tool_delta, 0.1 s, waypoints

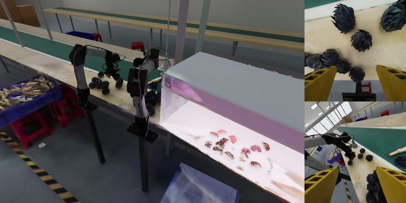R -89 511 1135, -59 33 74, 78 46 42, 81. L -349 719 1299, 2 99 14, 80 7 -60, 85. Camera 825, 0 60 80, 100 0 0

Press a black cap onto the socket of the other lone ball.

R500500500500500500501 L499504481500501501501
